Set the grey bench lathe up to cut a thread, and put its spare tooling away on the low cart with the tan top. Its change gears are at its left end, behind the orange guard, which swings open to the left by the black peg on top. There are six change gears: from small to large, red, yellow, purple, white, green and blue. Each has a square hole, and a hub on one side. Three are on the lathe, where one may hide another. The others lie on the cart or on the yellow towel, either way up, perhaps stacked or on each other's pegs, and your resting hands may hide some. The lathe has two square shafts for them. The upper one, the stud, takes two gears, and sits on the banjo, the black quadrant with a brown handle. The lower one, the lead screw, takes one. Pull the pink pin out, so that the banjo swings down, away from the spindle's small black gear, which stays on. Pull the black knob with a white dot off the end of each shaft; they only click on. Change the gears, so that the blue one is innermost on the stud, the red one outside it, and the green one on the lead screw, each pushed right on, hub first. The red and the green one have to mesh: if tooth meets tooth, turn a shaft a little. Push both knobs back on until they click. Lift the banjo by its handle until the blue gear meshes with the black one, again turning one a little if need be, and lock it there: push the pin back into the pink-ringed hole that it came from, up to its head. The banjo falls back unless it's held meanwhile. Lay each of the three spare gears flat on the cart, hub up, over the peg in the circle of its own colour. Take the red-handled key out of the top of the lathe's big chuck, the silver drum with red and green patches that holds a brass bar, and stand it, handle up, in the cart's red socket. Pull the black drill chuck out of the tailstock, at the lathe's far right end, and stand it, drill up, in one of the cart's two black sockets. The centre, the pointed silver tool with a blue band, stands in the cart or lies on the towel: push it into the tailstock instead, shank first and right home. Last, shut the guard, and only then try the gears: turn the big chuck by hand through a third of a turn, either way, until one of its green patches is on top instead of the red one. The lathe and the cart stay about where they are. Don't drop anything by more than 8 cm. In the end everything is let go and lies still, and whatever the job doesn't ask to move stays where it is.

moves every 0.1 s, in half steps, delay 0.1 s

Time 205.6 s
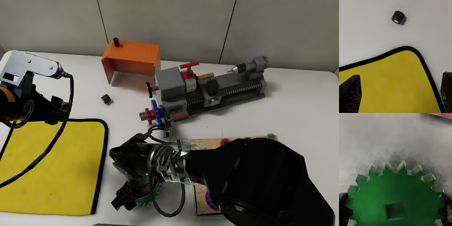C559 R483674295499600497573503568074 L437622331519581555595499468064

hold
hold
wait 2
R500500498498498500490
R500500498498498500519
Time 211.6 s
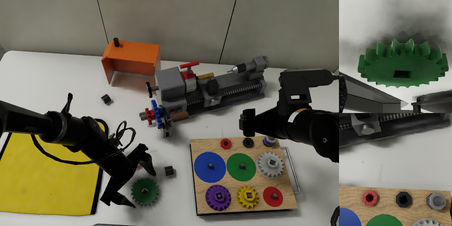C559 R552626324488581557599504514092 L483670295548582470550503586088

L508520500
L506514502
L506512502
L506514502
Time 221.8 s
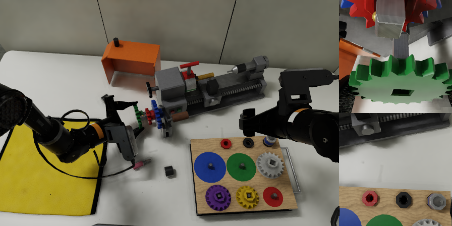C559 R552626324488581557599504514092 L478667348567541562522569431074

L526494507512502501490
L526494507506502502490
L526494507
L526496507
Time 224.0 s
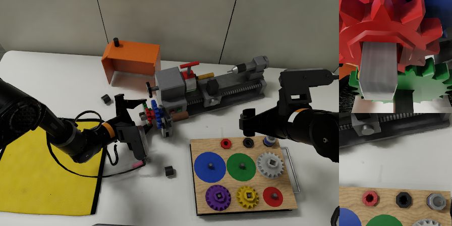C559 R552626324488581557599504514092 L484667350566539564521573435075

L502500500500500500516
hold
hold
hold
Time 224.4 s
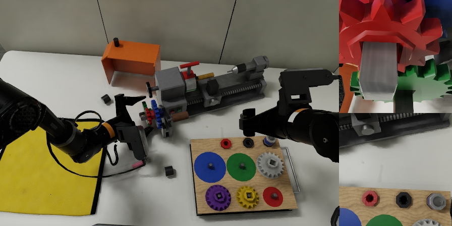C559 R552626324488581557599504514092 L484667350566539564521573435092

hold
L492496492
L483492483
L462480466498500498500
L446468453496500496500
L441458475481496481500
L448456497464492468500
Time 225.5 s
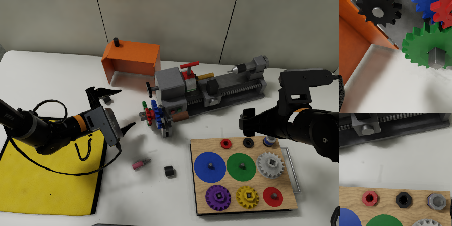C559 R552626324488581557599504514092 L469657350569541560543544421086

L380544548435470479463
L372558540437468483477
L395560523449474488490
L418550510462480494500
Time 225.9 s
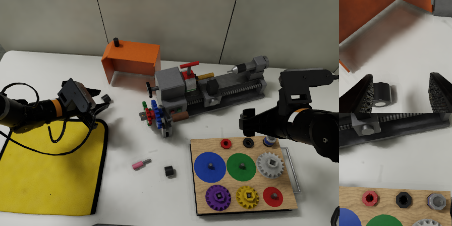C559 R552626324488581557599504514092 L450662360565551556561509421043

L456530500480490499500
L480516497490496500500
L492510496
L494508496
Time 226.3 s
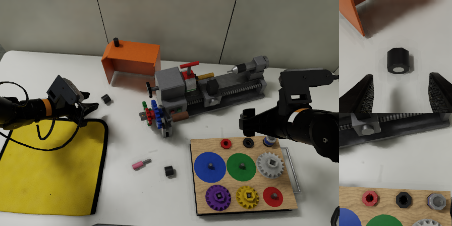C559 R552626324488581557599504514092 L443665361563556555566499425043

L494508496
L494508496
L494508496
L494508496
L496506496
L496506498
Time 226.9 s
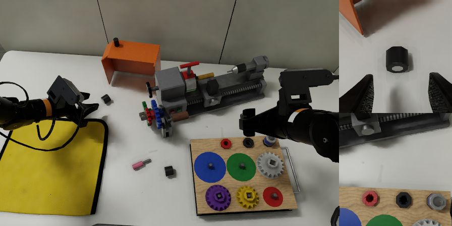C559 R552626324488581557599504514092 L443666360563556554566499425043

L496504498
L496502498
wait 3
L502506506
L508512510
L521520521
L527524527
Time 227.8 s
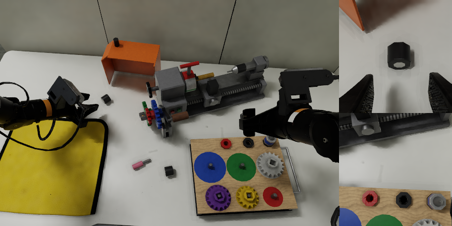C559 R552626324488581557599504514092 L443668361562557554566498425043

L529522529500498500500
L525518525
L521514521
L519512517
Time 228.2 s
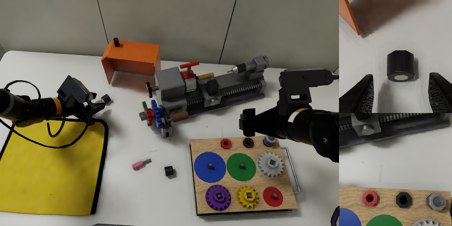C559 R552626324488581557599504514092 L446672365562557554567498425043

L517510515
L517508515
L513504511
L512504509
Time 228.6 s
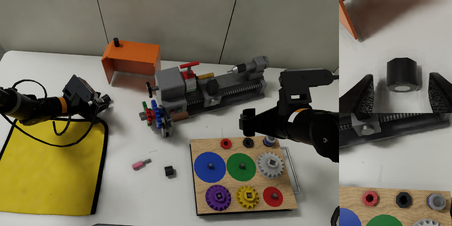C559 R552626324488581557599504514092 L449674367562558554567498426043

L513506511
L512506509
L508502508
L506500506
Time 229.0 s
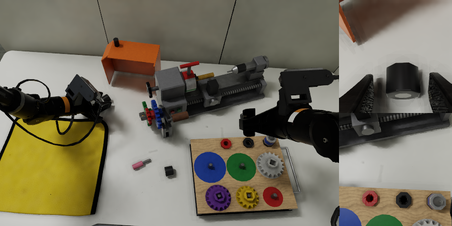C559 R552626324488581557599504514092 L450675368562558554567498426043

L504498504
L504498504
L504498504
L504498504
L504498504
L504498502
L504498502
L504498502
L504498502
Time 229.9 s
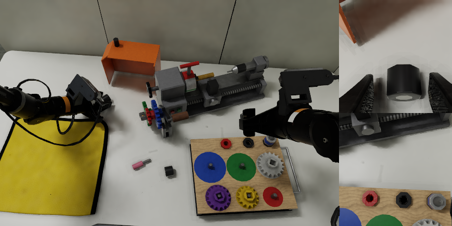C559 R552626324488581557599504514092 L450675368562558554567498426043

L504498502
hold
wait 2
L502500502500500500460
L500500502500500500460
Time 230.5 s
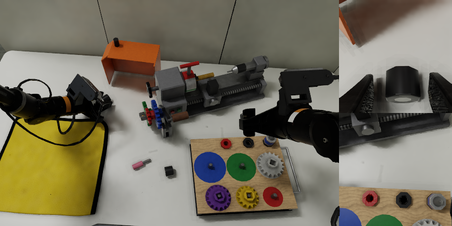C559 R552626324488581557599504514092 L450675368562557554567498426035

L500500500500500500473
L500500500500502500477
L500500500500502500477
L500500500500500500477
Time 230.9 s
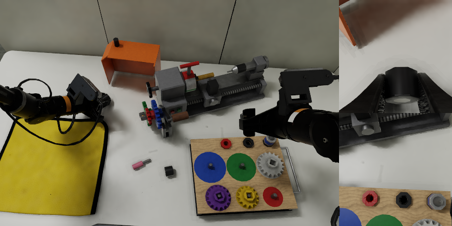C559 R552626324488581557599504514092 L450675369562557554567498426024

L500496496
L502494496
L506470492500502500490
L509448486502506502490
L540448452508524506490
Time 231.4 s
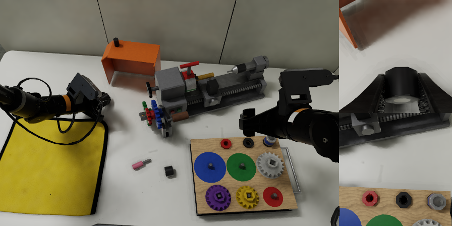C559 R552626324488581557599504514092 L451673369561557554567499426024

L566464419515542511490
L585480388521556513490
L590482375527562513490
L583482398524552509490
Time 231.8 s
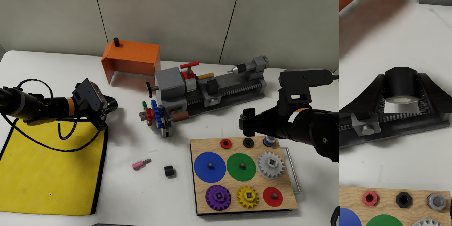C559 R552626324488581557599504514092 L460668356568558545549508413024

L574480424520540505490
L552484461512524501490
L535486486506510498490
L518488497
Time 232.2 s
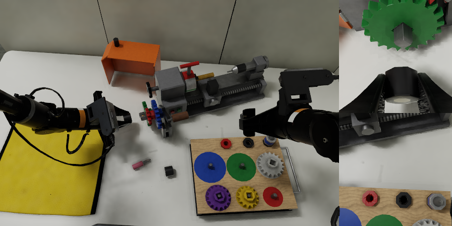C559 R552626324488581557599504514092 L471667345575557534528519406024

L508488502
L504490502
L502490502
L502490502
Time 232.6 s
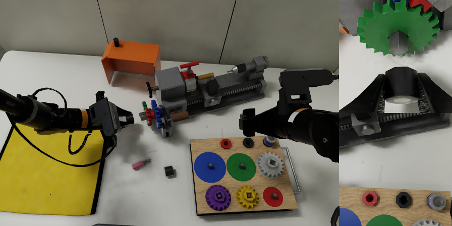C559 R552626324488581557599504514092 L473666344575557534528519406024

L502492502
L502492502
L502490502
L502490502
L502492502
L502492502
L504490502
L502490502
L502492502
L502492502
L502490502
L502492502
L502492502
L502490502
L502490502
L502492502
L502492502
L502490502
L502490502
L502490502
L506490504
L510490504
L514490503
L514490503504500498490
L510492504
L504494504
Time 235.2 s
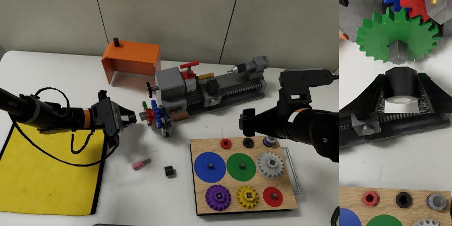C559 R552626324488581557599504514092 L475665345576556534528520406024

L502494502
L502494502
L502496502
L500496502
L500496502
L500496502
L500496502
L500496502
L500496502
L500496502
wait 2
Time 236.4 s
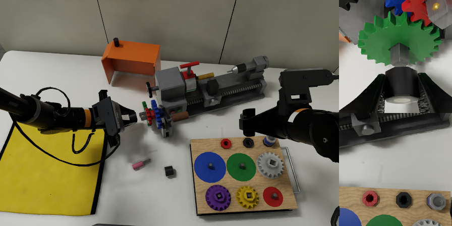C559 R552626324488581557599504514092 L475665345576555535528520406024

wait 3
L498498498
L498496498
L502498498
L506500500
L508502500
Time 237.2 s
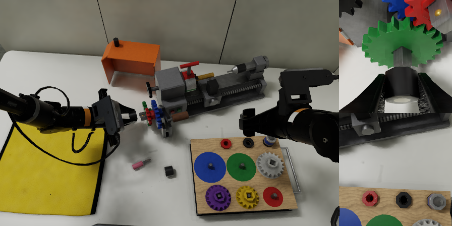C559 R552626324488581557599504514092 L475664345576555535528521406024

L508502500
L508502500
L506504500
L506504500
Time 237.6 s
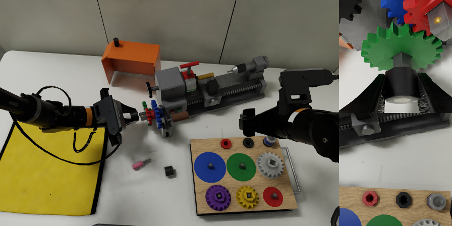C559 R552626324488581557599504514092 L476664345576555535527522406024

L506504500
L506506500
L508506500
L512506501
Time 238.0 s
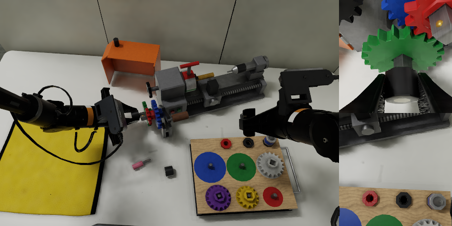C559 R552626324488581557599504514092 L477664346576555535528522406024

L518506503
L522506503
L526502503
L532500502
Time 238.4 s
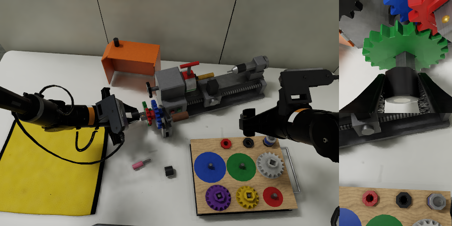C559 R552626324488581557599504514092 L477665347574557536528522407024

L536496502498502494490
L500500500500500500490
hold
hold
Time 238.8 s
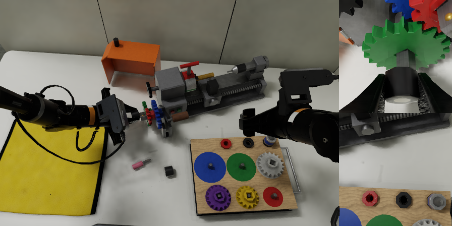C559 R552626324488581557599504514092 L476665347574557536529521407024

L504500500
L500500498
L496500498
L492500494
L488500491498500496490
L483498487
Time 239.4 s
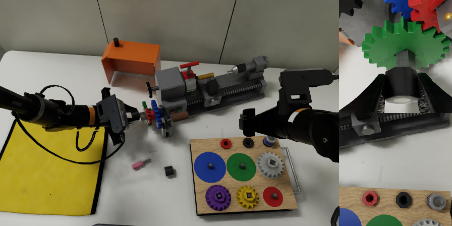C559 R552626324488581557599504514092 L476665347574557536528522407024

L483500487
L485500485498502496490
L487500485
L489502485
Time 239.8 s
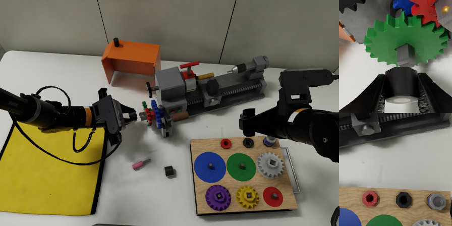C559 R552626324488581557599504514092 L475665346575556536529521407024

L493502488
L496502490
L496502490
L496502490
L496502490
L496502490
L496502490
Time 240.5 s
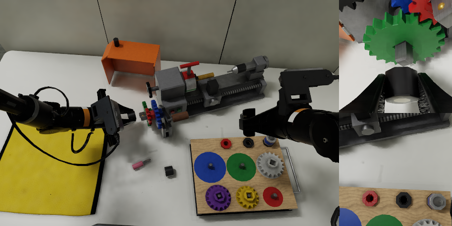C559 R552626324488581557599504514092 L474664345575556536529521407024

L498502492
L498502496
hold
hold
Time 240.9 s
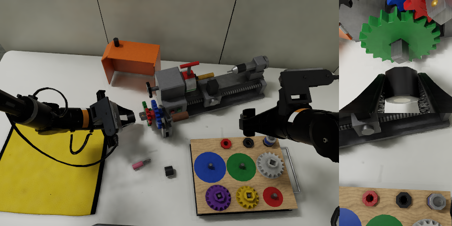C559 R552626324488581557599504514092 L474665344575556535529520406024

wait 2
L500500498508502502490
L500500498518500505490
L500500500541498512490
L502498504561496517490
L504494506569496519490
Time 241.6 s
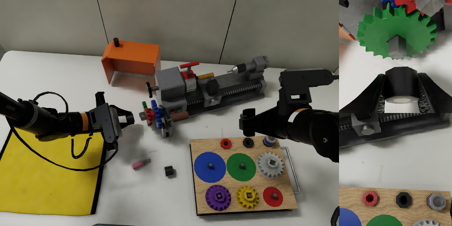C559 R552626324488581557599504514092 L473665344574553542527534410024

L504496508569496521490
L506502508543496514490
L508504508522496507490
L510504506506498502490
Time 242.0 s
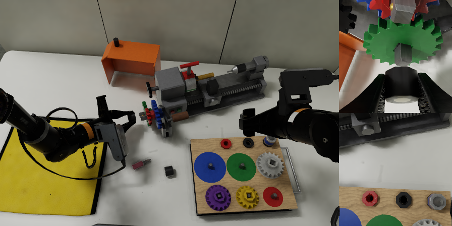C559 R552626324488581557599504514092 L474664345569543558523564426024

L512506503
L510506504
L510506504
L508508504
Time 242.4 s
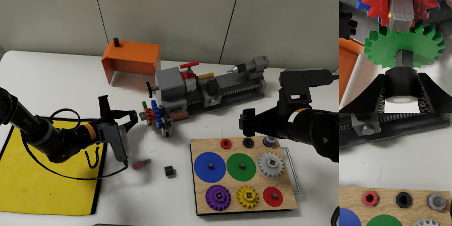C559 R552626324488581557599504514092 L475664346569542559522565428024

L508508504
L508508504
L508508504
L508510504
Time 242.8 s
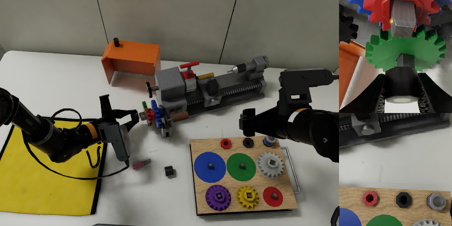C559 R552626324488581557599504514092 L476663346569541559523566428024

L510510504
L512512505
L518512507
L522510507
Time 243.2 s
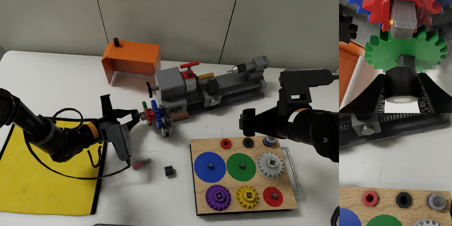C559 R552626324488581557599504514092 L477664346569542560523565428024

L528506505
L532502506
L536500504
L538496506
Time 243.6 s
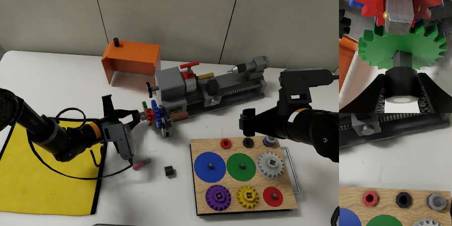C559 R552626324488581557599504514092 L477666347567544560523564427024

L540494508
L540494508
L532494504
L526494503
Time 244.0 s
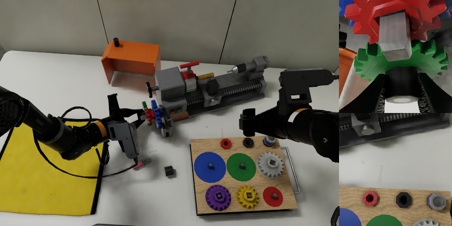C559 R552626324488581557599504514092 L480666348567544559522565427024

L522494503
L522494503
L522494503
L522494503
L522494503
L522494503
L522494503
L522494503
L514496501500502498490
L504500500500500500490
L506500500500500500519
L506500500500502500519
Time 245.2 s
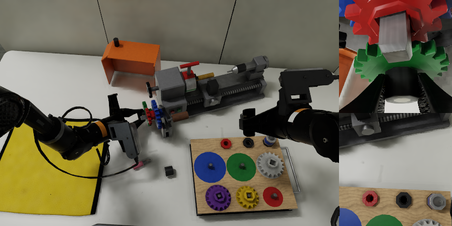C559 R552626324488581557599504514092 L481666348567544560522565427026

L506500500500502500514
L506500502
L504500502
L504500502
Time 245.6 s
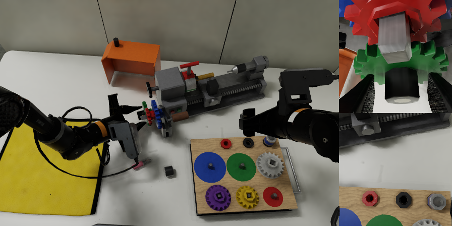C559 R552626324488581557599504514092 L481666348567544560522565427042

L504500502
L498496496
L490490491
L471480471
L456472454
L463468430486502495500
L478466411475506489500
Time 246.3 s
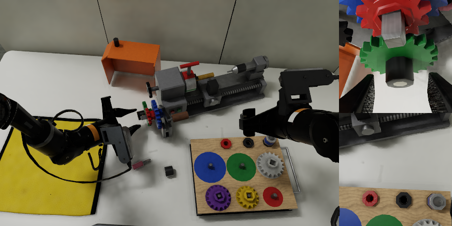C559 R552626324488581557599504514092 L476662343567544559522564426042

L499472388457508484500
L510484371445510483500
L528506372433510487500
L544522380429510491500
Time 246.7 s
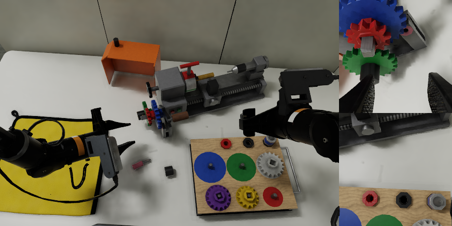C559 R552626324488581557599504514092 L476656325574549546524545414042

L563544403430508497500
L578560420432506503500
L567554447448502507500
L548546464460500508500
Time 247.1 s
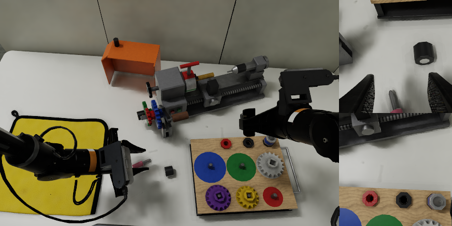C559 R552626324488581557599504514092 L487661309578559522520510403042

L523530479478498507500
L509520490488498505500
L502514494494500504500
L500510498
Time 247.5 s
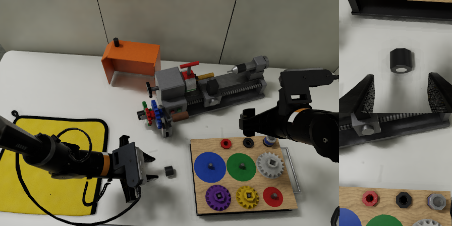C559 R552626324488581557599504514092 L491664305577562515520499402042

L500510500
L500510500
L500510500
L500510500
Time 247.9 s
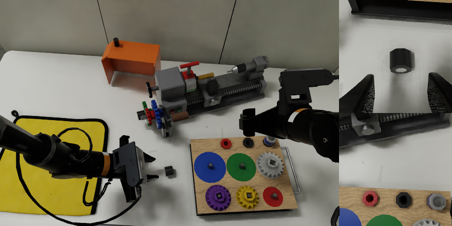C559 R552626324488581557599504514092 L491665305577563515520498402042

L498510500
L498510498
L498510498
L498510500
L498510498
L498510498
L498510500
L498510498
L498510498
L498510498
L498510498
L498510498
L500508498
L500506500
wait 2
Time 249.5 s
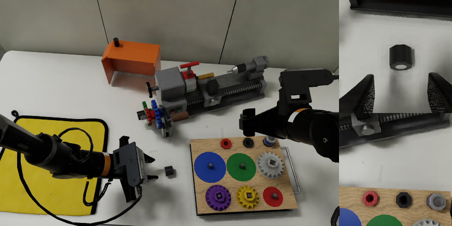C559 R552626324488581557599504514092 L491666305576564514520498402042

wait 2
L508506502
L514512501
L526522503502500498500
L532526504
L534522508
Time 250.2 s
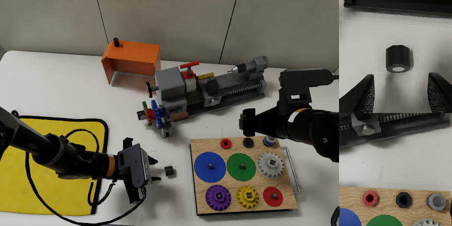C559 R552626324488581557599504514092 L493669305575565513520497402042

L532514508
L526510509
L522508507
L520506505
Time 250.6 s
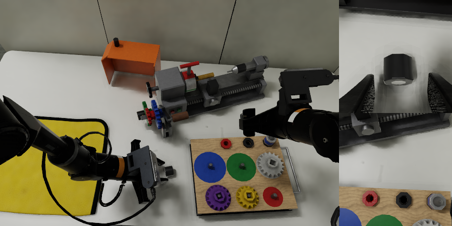C559 R552626324488581557599504514092 L497673306575565514520497402042

L520504505
L514500505
L514500505
L516502505
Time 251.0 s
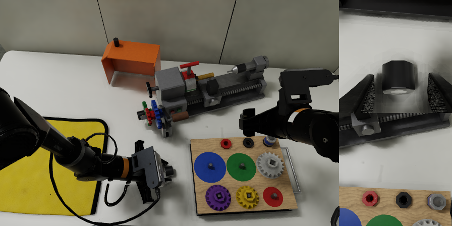C559 R552626324488581557599504514092 L499675306575565514520497402042

L514500505
L510496504
L506494504
L504494502
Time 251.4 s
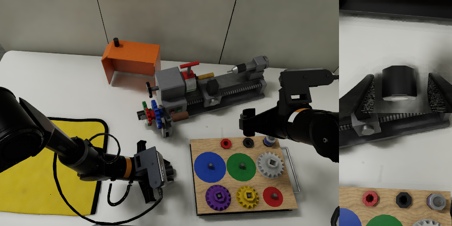C559 R552626324488581557599504514092 L501676307575564514520498402042

L504494502
L504494502
L504494502
L504494502
L504494502
L504496502
L502496502
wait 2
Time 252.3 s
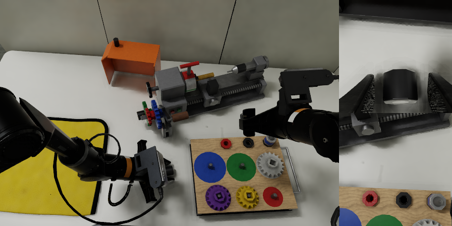C559 R552626324488581557599504514092 L501675307576564514520498402042

hold
L500500500502500500460
L500500500502500500460
L500500500500500500474
L500500498500500500477
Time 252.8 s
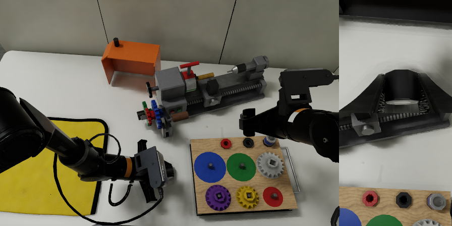C559 R552626324488581557599504514092 L501675307576563515520499402024

L500500498500500500477
L500500498500500500477
L500498498
L502494498498500500490
L500470500
L498446502500500498490
L465428512518500497490
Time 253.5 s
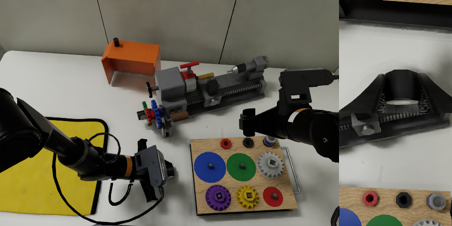C559 R552626324488581557599504514092 L502672307576563516521499402024

L431422521534500498490
L401430533552496501490
L394432545562492503490
L405444565569488509490
